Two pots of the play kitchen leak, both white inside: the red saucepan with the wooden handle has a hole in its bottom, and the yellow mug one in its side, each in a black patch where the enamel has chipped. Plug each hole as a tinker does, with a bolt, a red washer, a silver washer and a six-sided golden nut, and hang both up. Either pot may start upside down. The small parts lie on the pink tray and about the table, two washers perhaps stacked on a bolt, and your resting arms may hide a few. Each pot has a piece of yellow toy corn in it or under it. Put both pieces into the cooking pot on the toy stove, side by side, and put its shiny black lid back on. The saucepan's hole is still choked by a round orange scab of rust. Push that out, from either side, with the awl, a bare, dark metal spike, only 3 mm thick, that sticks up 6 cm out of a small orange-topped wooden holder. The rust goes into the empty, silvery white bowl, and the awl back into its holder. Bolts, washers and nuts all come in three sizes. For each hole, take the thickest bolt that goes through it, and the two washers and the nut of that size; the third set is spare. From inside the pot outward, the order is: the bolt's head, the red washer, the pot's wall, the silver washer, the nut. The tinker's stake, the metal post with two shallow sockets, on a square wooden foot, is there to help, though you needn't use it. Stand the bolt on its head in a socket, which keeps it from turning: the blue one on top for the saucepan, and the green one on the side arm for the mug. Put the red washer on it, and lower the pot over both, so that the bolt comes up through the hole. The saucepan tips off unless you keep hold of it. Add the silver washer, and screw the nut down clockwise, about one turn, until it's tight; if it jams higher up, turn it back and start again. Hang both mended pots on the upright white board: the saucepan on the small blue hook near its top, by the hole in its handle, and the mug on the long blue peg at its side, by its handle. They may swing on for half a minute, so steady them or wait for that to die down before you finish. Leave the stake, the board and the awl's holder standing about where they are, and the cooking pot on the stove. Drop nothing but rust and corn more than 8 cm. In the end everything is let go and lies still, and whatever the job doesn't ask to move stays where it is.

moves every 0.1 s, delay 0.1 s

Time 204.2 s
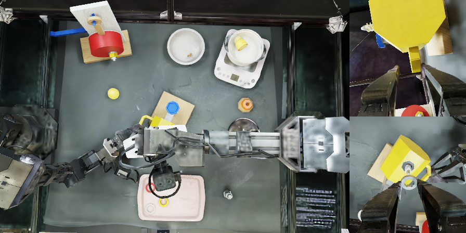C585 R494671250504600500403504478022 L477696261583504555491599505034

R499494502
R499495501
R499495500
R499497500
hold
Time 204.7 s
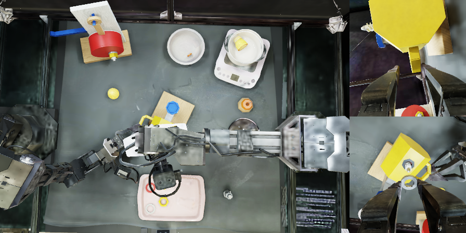C585 R494670251503600500403503478022 L477696261583504555491599505034

hold
hold
R499504500
R500507500
R501514500
R503521502
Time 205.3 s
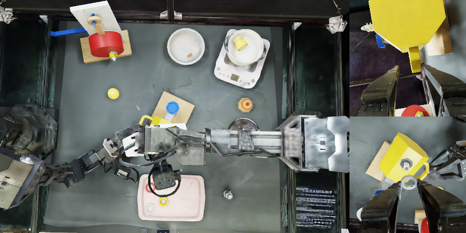C585 R493671251502600500402502478022 L477696261583504555491599505034

R504522501
R504519501
R504515500
R503512500
R503509500
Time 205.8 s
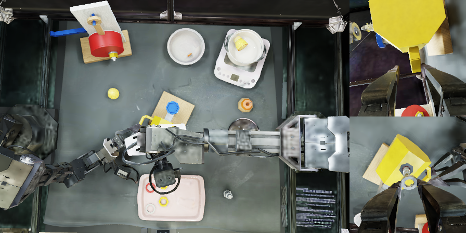C585 R493676251501600500402501478022 L477696261583504555491599505034

R504506501
R504507500
R503505500
R503505500
R503505501
R502504500
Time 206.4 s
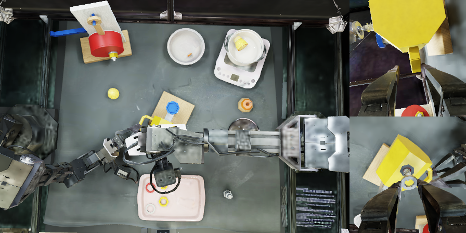C585 R494678251502600500403502478022 L477696261583504555491599505034

R501503500
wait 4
R500502500
R500504500
R500504500
R500504500
R500505500
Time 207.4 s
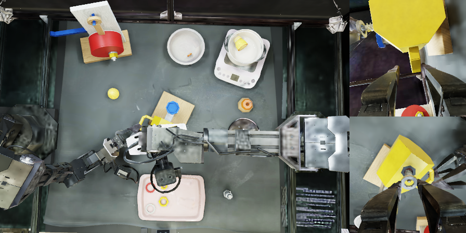C585 R494679251502600500402502478022 L477696261583504555491599505034

R500506500
R500505499
R500507500
R500507500
R500507500
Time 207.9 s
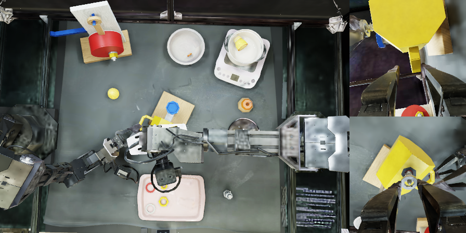C585 R494680251502600500402502478022 L477696261583504555491599505034

R500507500
R500507500
R501508500
R501509500
R501509500
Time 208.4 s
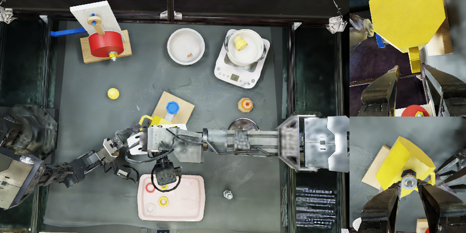C585 R494682251502600500402502478022 L477696261583504555491599505034

R500508499
R500507500
R500507500
R501508500
R500507499
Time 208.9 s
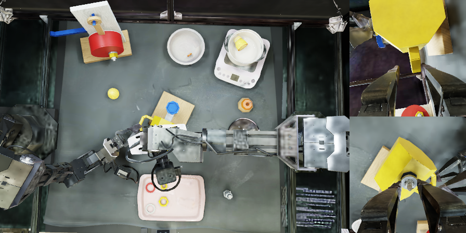C585 R494683251502600500402502478022 L477696261583504555491599505034

R500506499
R500508500
R501508499
R500507499
R501507500
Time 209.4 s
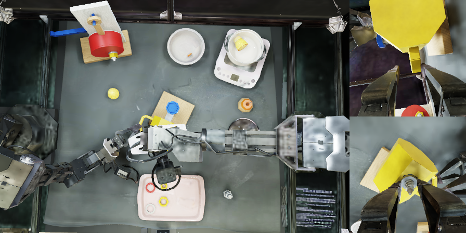C585 R494685251502600500402502478022 L477696261583504555491599505034

R500507500
R500500500
R500500500
R499499500
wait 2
R498500500
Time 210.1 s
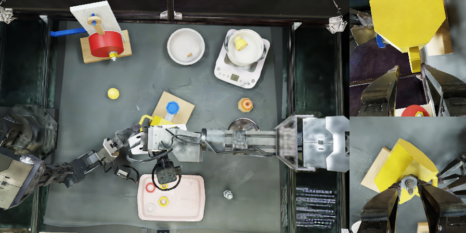C585 R495685251503600500403503478022 L477696261583504555491599505034

R498500500
R498501500
hold
hold
hold
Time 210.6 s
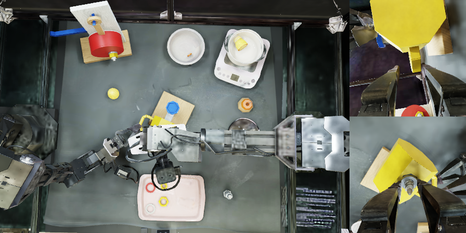C585 R494685251503600500403503478022 L477696261583504555491599505034

hold
R500500499500500501520
R500500499500500501520
R501500499500500501515
R502500500
hold
R502498499
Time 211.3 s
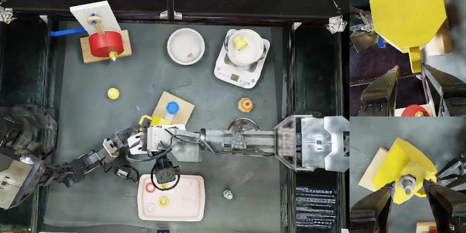C585 R494685251502600500402502478040 L477696261583504555491599505034

R502498500
hold
hold
R500493499
R499486500
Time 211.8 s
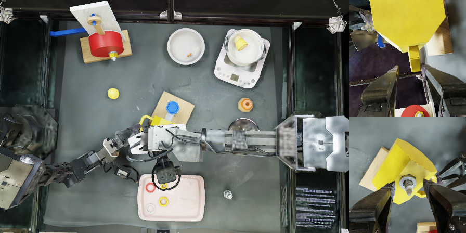C585 R494685251502600500402502478040 L477696261583504555491599505034

R498480495
R495473488
R494479472500499502490
R493487456500498502490
R495505438500498501494
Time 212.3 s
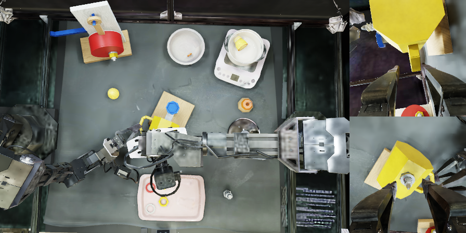C585 R494679245503600500402503479032 L477696261583504555491599505034

R497519428
R502531427500498500500
R505535430
R508538446
R508540458500498499500
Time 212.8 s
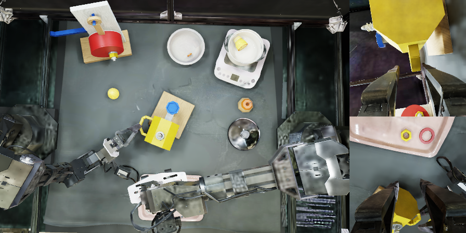C585 R495688216501600500403501477031 L477696261583504555491599505034

R505536475
R503533487
R501525495
R501519496
R501513497
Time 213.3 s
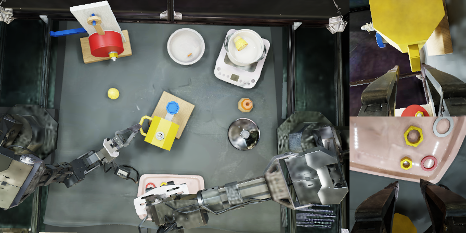C585 R496699210501600500403501476031 L477696261583504555491599505034

R501509497
R501508496
R502507497
R501506497
R501506498
R501504496
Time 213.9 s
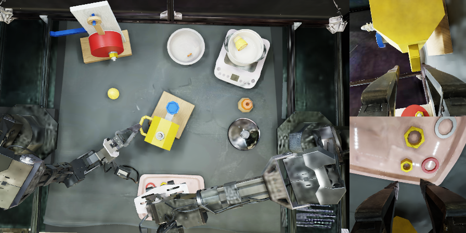C585 R496701210502600500403502476031 L477696261583504555491599505034

R500503497
R500501498
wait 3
R499503499
R500508499500501501500
R501517500
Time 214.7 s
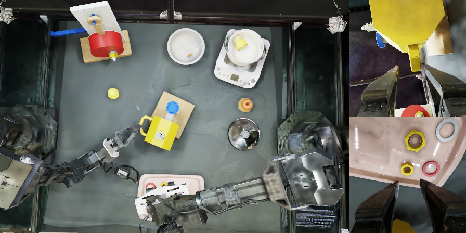C585 R496702209501600500403501476031 L477696261583504555491599505034

R502523500
R503524499
R503521500
R503515501
R503510501
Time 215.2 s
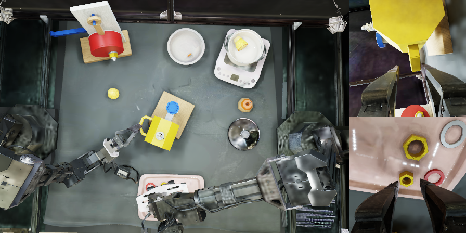C585 R496710209501600500403501477031 L477696261583504555491599505034

R503507501
R502504501
R503503501
R502502502
R503502500
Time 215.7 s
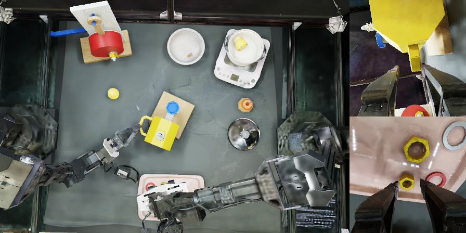C585 R496711209501600500403501477031 L477696261583504555491599505034

hold
hold
hold
hold
R500501500500501499470
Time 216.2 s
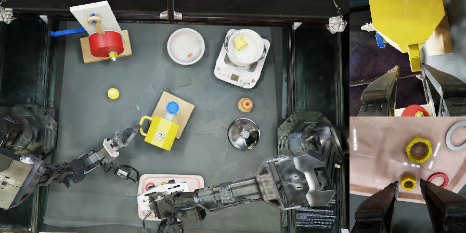C585 R497712209501600500403501477031 L477696261583504555491599505034

R500500500500501500470
R500500500500501500481
R499500501500500500481
R499500500500500500481
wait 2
R499496500
R499492500
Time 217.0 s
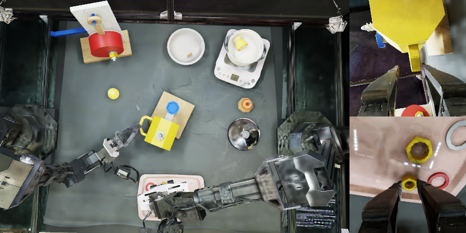C585 R497712209502600500403502478021 L477696261583504555491599505034

R497478501
R496466502500498501490
R491450511499491502490
R487437521499485503490
R484433538498477503490
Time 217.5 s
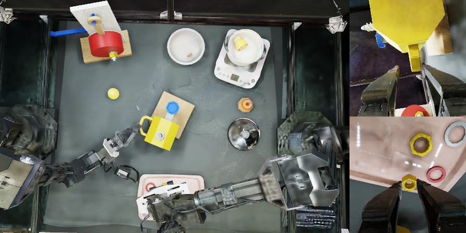C585 R497701211504600501406505466021 L477696261583504555491599505034

R481435552498471503490
R485438561499467502490
R489439563499465502490
R495440561499464503490
R500442561499464503490
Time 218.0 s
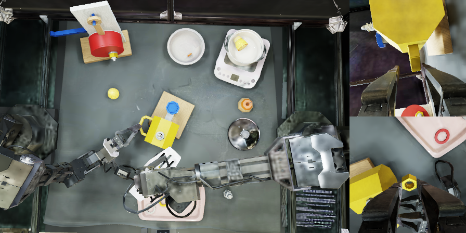C585 R491678235504600502438504421021 L477696261583504555491599505034

R503453553499470503490
R506464543499476502490
R505481528500485502490
R504492517500492503490
R503497509500496503490
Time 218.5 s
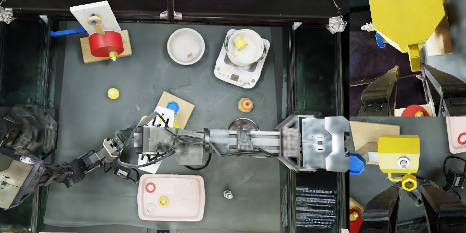C585 R492668252503600502469503405021 L477696261583504555491599505034

R503501506
R503497506
R503495506
R503494506
R502493506
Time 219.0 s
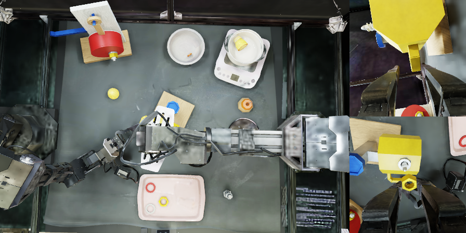C585 R492670252502600502471502404021 L477696261583504555491599505034

R502493506
R502494504
R501497503
R501499501
hold
